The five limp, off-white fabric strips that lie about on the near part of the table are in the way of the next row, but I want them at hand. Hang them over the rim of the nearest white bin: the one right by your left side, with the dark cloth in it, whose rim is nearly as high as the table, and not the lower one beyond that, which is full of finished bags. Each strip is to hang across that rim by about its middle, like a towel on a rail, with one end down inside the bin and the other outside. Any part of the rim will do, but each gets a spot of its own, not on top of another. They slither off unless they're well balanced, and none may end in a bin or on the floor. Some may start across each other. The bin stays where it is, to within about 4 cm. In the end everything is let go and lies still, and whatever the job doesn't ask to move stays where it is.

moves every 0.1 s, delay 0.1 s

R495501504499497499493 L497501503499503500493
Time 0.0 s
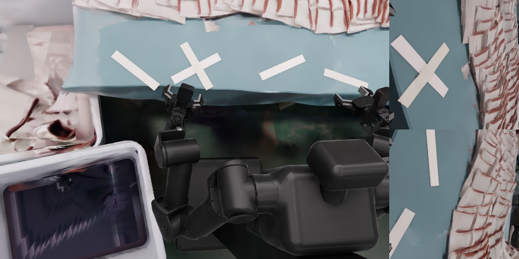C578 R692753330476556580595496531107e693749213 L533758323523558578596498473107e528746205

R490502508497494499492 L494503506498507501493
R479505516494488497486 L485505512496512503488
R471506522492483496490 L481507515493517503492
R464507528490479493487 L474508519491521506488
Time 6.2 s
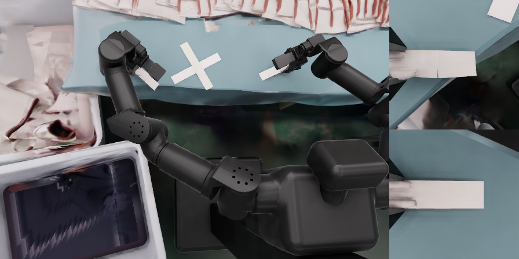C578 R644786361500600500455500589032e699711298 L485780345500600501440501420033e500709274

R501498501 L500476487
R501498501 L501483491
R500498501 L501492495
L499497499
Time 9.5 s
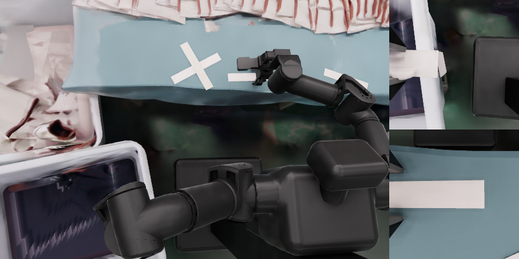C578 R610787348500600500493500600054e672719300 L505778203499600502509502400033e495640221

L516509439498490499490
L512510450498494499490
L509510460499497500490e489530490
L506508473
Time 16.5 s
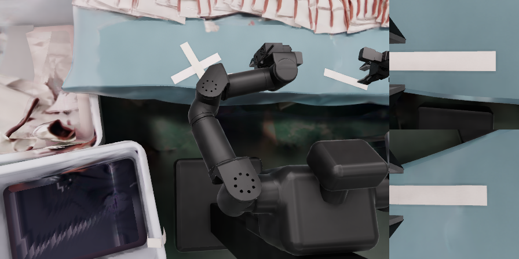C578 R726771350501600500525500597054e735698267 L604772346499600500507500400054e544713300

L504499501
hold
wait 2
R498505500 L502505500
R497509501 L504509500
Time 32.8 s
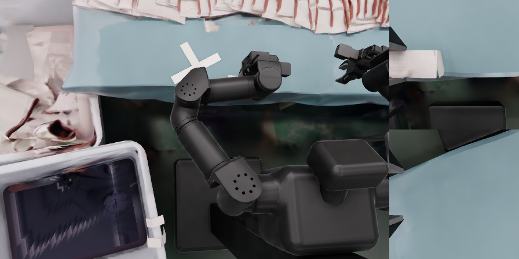C578 R696765348500600500530500595054e730700275 L587770335499600501497501400033e524710294

L446501465500505500490e443489461
L447501464500505500490
L448503462500504500490
L449503460500503500490
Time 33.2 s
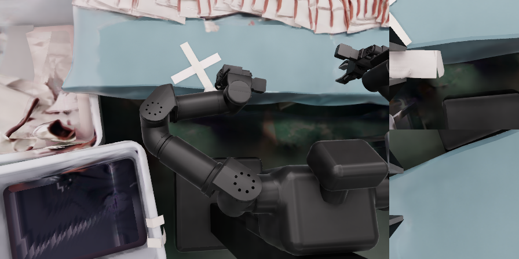C578 R696765348500600500530500595054e730700275 L564771321499600501490501401033e502705277

L450502458
L451503456
L453503455
L455503453
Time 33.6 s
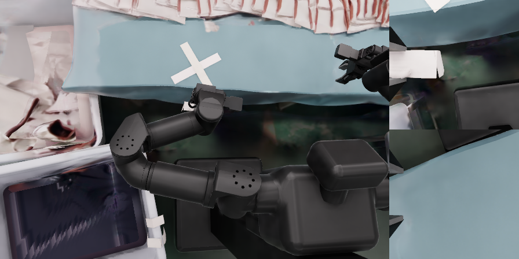C578 R696765348500600500530500595054e730700275 L544772305500600502488502401033e486696252

L456503452
L458504449499497500490
L460505446498495500490
L463505443498495501490
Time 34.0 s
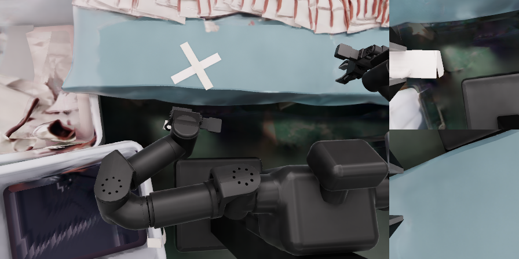C578 R696765348500600500530500595054e730700275 L526773285500600502490502401033e482678226

L465505442499494501490e519446457
L469505440498492500490e523446465
L470505437497492500490
L474506436498490500490
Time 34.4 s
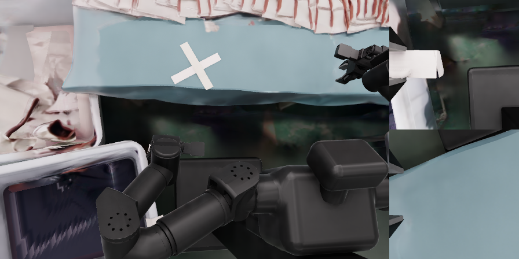C578 R696765348500600500530500595054e730700275 L513775263500600502498502400033e489658208

L476506435498489501490
L481507434498489500490
L484509434498489500490e516475500
L490514439498490500490e505486507
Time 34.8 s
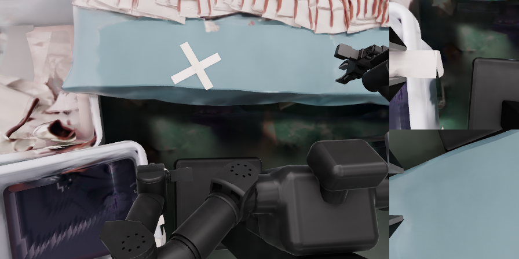C578 R696765348500600500530500595054e730700275 L504777239499600503513503401033e499646200

L496518441497493500490
L502525452498496499490
L506530461498497499490
L506531473
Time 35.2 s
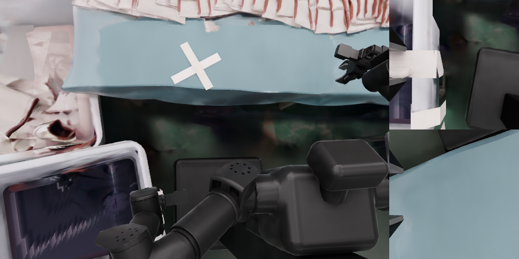C578 R696765348500600500530500595054e730700275 L502786218499600501521501402033e497646202

L505530481
L503525489e483525512
L502520494e486521513
L501513496500501500522
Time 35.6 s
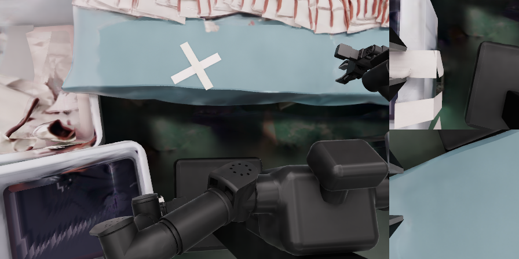C578 R696765348500600500530500595054e730700275 L503797212499600501522501403033e491656205

L500508498500500500522
L499503499500500500519
L499501500500500500505
hold
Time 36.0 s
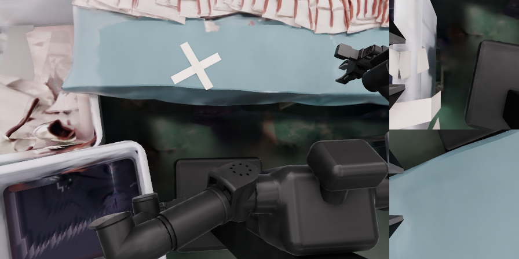C578 R696765348500600500530500595054e730700275 L504800211499600501522501402054e489660206

hold
hold
hold
hold
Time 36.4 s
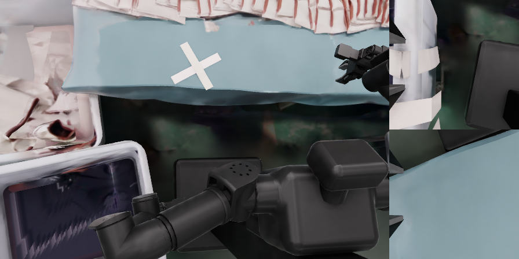C578 R696765348500600500530500595054e730700275 L503800211499600501522501402054e489660206

hold
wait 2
L501496500
L500491500
L499481506
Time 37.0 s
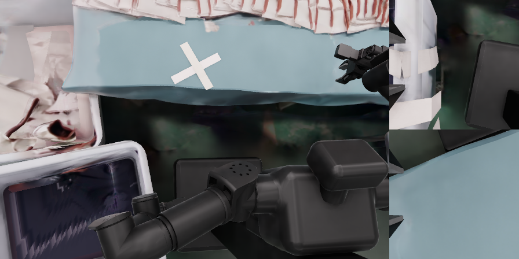C578 R696765348500600500530500595054e730700275 L503799211499600501522501402054e490658206

L497474512
L495469525500502500500
L494466535500503500500
L496472550502507501500
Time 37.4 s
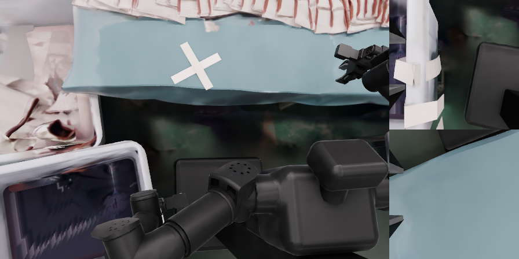C578 R696765348500600500530500595054e730700275 L503788218500600499521499402054e494649205

L499478558502511501500e501489513
L505486564501516500500e491500520
L508491565501520500500
L511494568502520500500
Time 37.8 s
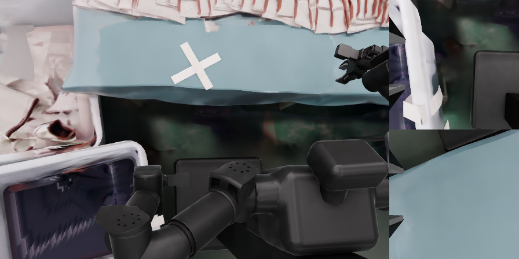C578 R696765348500600500530500595054e730700275 L503780240500600499504499400054e494646209

L511495569502520500500
L512495570502521500500
L513494569502520501500e482528531
L514494570502519500500e484532533
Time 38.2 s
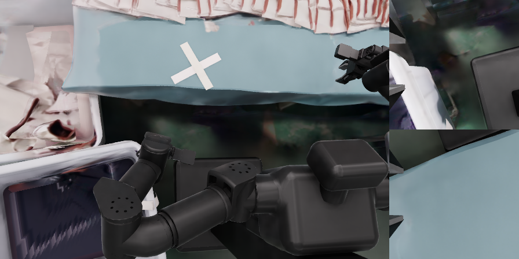C578 R696765348500600500530500595054e730700275 L508779267500600499474499403054e487657218

L515495567501520500500
L516495567502519500500
L518495567502517500500
L519494567502516500500
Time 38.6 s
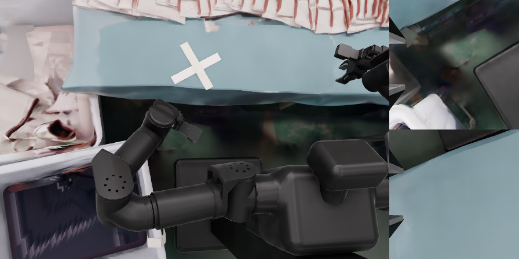C578 R696765348500600500530500595054e730700275 L515777293499600499448499414054e482674231

L520493568502516499500
L522493567502515499500
L523493567502514499500
L525493566502513499500
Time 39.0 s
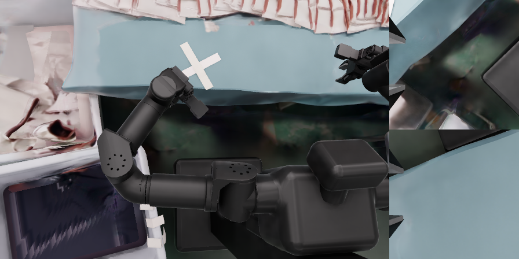C578 R696765348500600500530500595054e730700275 L523775318499600499429499430054e485698248

L526492565502511499500e536540555
L528492562502510499500e540527557
L531493561501509499500
L527493553501507500500
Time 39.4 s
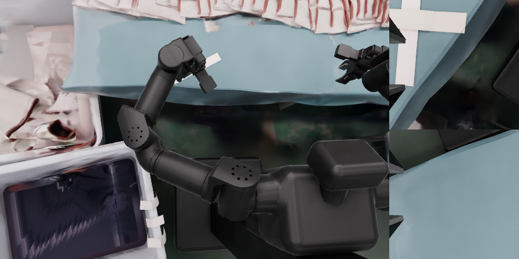C578 R696765348500600500530500595054e730700275 L535773343500600500418500443054e500713270

L525493546501505500500
L515495531
L511496520500501500500e515486521
L503498510e505489510
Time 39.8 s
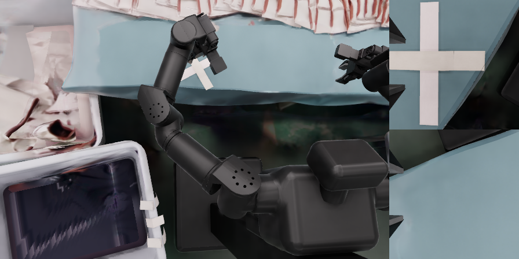C578 R696765348500600500530500595054e730700275 L544771359501600501414501448054e513713286

L499498504
hold
hold
hold
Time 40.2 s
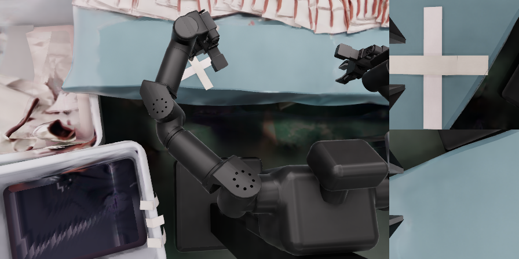C578 R696765348500600500530500595054e730700275 L545771361501600501414501449054e515710288

L499505500
L498510501
L498519502
L498527503
L498530502
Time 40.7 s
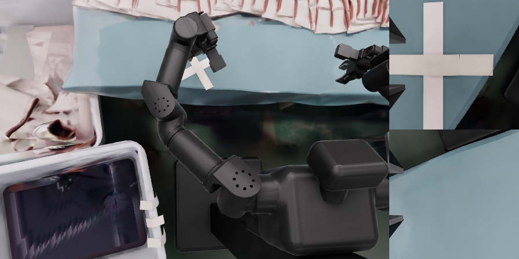C578 R696765348500600500530500595054e730700275 L544776362500600501414501449054e516711289

L497529501
L498522500
L499517499
L500511500
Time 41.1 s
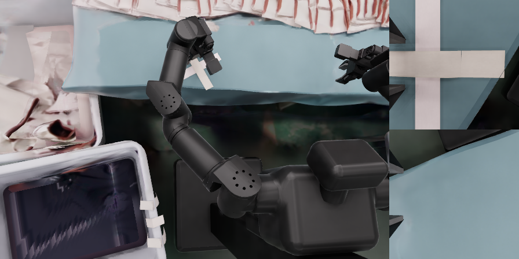C578 R696765348500600500530500595054e730700275 L543786363500600501414501449054e520713291

L500507499
L500503499500500500460
L500502499500500500460
L500502499500500500460
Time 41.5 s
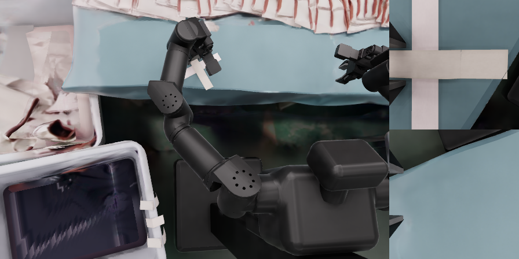C578 R696765348500600500530500595054e730700275 L543788363500600501414501449038e521713291

L500503499500500500469
L500503499500500500469
L500503499500500500469
L500500499
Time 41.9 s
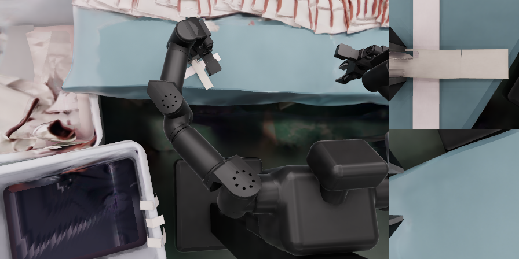C578 R696765348500600500530500595054e730700275 L543788363500600501414501449032e521713291

L500497498
L500487499
L500479500
L500469502
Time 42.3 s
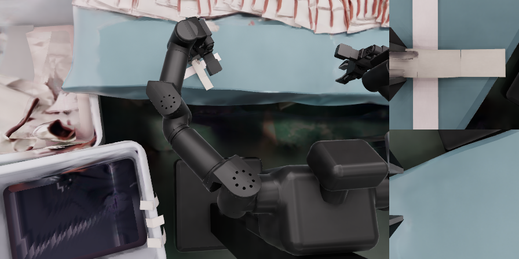C578 R696765348500600500530500595054e730700275 L543785362500600500414500449032e519713290

L500461502
L500455503
L500453502
L500458502
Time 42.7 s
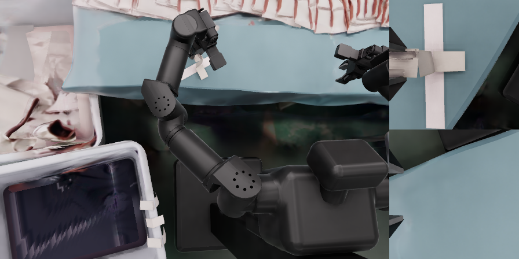C578 R696765348500600500530500595054e730700275 L543770362500600500414500449032e515709290

L500464502e491479502
L500475502e492479502
L497482502
L499492500
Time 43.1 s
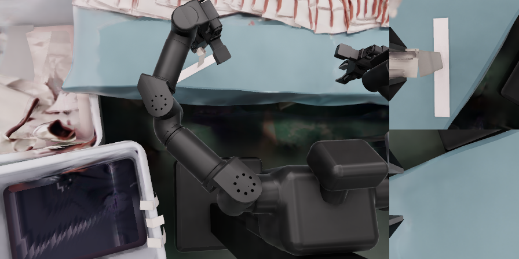C578 R696765348500600500530500595054e730700275 L543757362500600501414501449032e512703290

L499497500
hold
hold
hold
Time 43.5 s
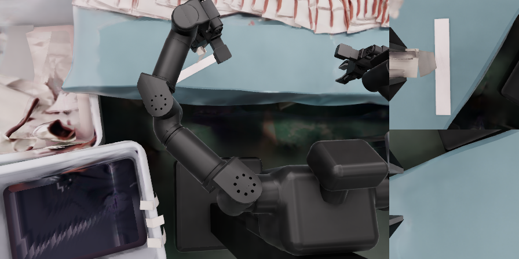C578 R696765348500600500530500595054e730700275 L543756362500600501414501449032e512702290

hold
hold
hold
L496499494
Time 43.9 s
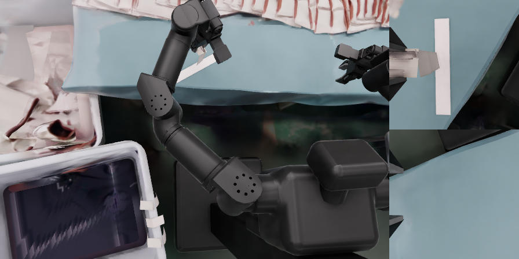C578 R696765348500600500530500595054e730700275 L543756362500600501414501449032e511702289

L492499489500498500490
L483500476499495500490
L477499464499494500490e463492465
L470499453500492500490e456486452
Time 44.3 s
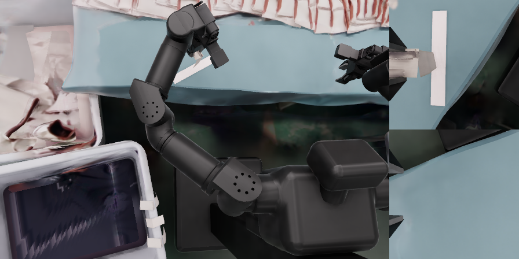C578 R696765348500600500530500595054e730700275 L539755355501600501417501445032e504701282

L467499446500491501490
L469502441500489501490
L471502440500487500490
L473503438499485500490
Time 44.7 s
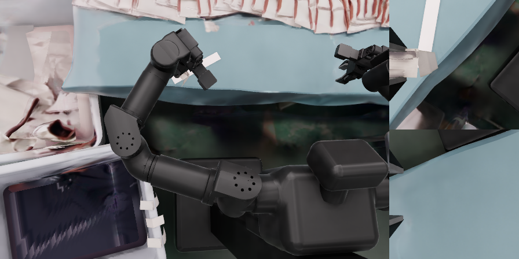C578 R696765348500600500530500595054e730700275 L525755334501600501427501432032e488694260

L475504438499484501490
L477506436499483501490
L478507435499482500490
L481508434499481500490
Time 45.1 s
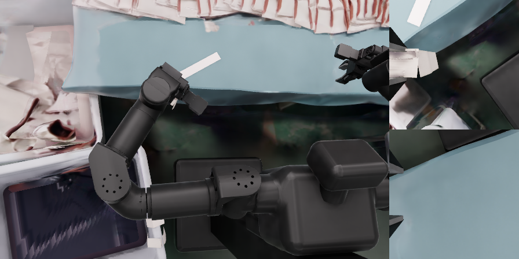C578 R696765348500600500530500595054e730700275 L515756309501600502446502416032e482680233

L482509434499479501490
L484510433498479501490e520450452
L486511433498479500490e526450458
L486512432498479500490
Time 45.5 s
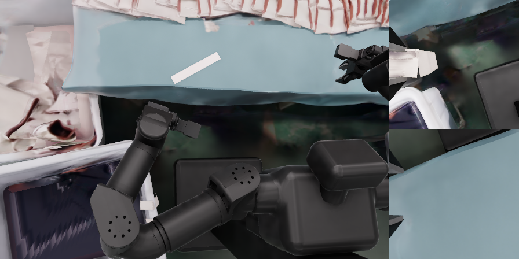C578 R696765348500600500530500595054e730700275 L507759283500600502475502403032e487662210

L488512432498478500490
L490512434498478500490
L492512435499479499490
L496513441499483499490e527473487
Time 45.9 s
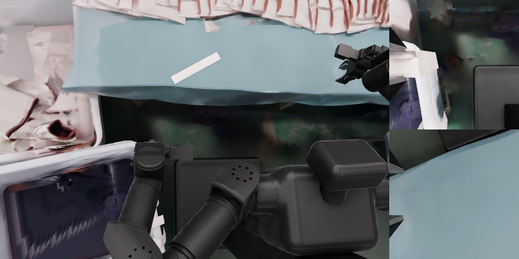C578 R696765348500600500530500595054e730700275 L502764257499600502506502400032e499648196

L499513445498487500490e521476496
L502515455498493499490
L503517465499497498490
L499524476499498497490
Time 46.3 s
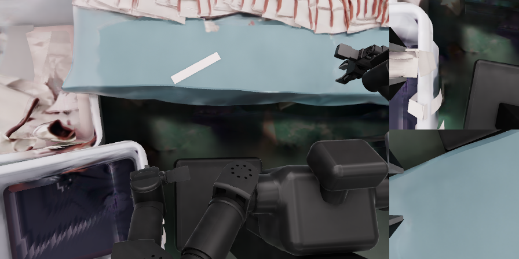C578 R696765348500600500530500595054e730700275 L501770238500600502521502402032e506642192

L495529484499499497490
L494531492500500495490
L494532496501500494490
L494529498502500493490e478522517
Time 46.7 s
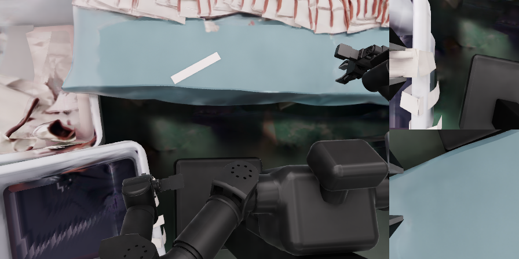C578 R696765348500600500530500595054e730700275 L500781232506600502522501402032e500648195

L496526499502500491490e480520518
L494523496501500490490
L493522497502500490490
L491521498503500489490
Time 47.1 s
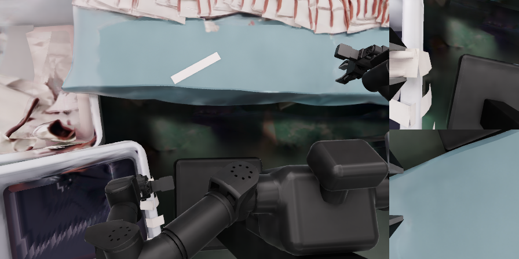C578 R696765348500600500530500595054e730700275 L498791232520598505522501403032e492657201

L490521498502500488490
L488518497502500490490
L488515497502501491490
L491511497501500493490
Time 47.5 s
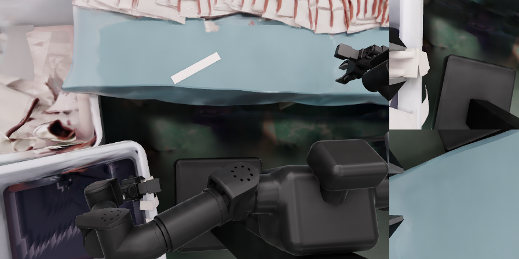C578 R696765348500600500530500595054e730700275 L496799232536593509522501402032e487668207

L493508499501500496490
L497504499
hold
hold
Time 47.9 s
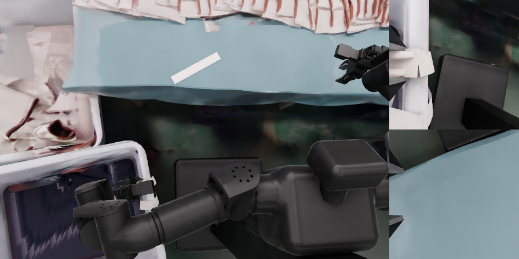C578 R696765348500600500530500595054e730700275 L493801231541591510522501402032e484673211

hold
hold
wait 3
L500500500500500500523
L500500500500500500523
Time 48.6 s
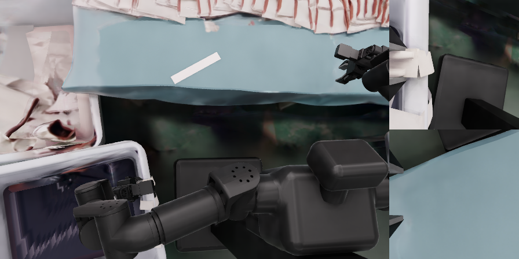C578 R696765348500600500530500595054e730700275 L493801231541591510522501402033e484673211

L500500500500500500520
L500500500500500500506
hold
hold
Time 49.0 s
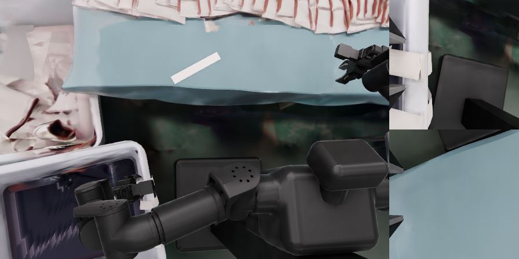C578 R696765348500600500530500595054e730700275 L493801231541591510522501402054e485673211

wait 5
L500495500
L500490500
L498480506
L497473511
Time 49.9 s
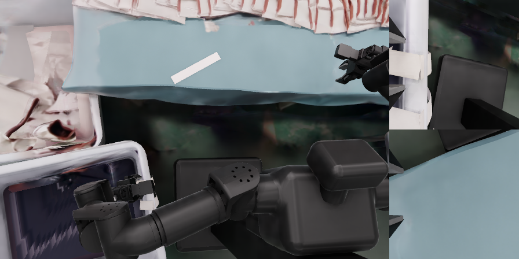C578 R696765348500600500530500595054e730700275 L493798231541591510522500402054e485671209

L496467525
L497463535
L500469549500499503500
L505476556500499504500e502484508
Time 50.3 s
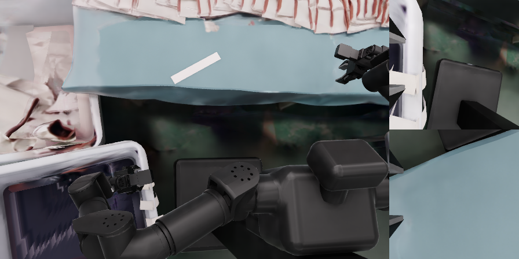C578 R696765348500600500530500595054e730700275 L492785242540591509523500403054e488663206

L515483562500500504500e498491515
L519490561499499505500
L526493563500499505500
L527493563499499506500
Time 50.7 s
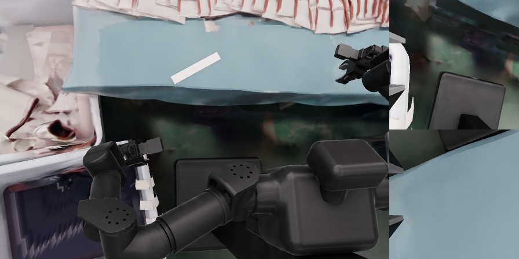C578 R696765348500600500530500595054e730700275 L497780267533594509527500404054e487661211

L528492565499498505500
L529492566500498505500
L530492564500498505500e489530539
L532491563500498505500e492537545
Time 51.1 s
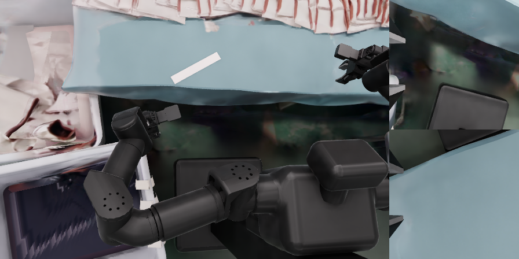C578 R696765348500600500530500595054e730700275 L507778292524597507531500405054e483671223

L532492561499497506500
L534492562499496506500
L536491562499495505500
L537491561499494505500
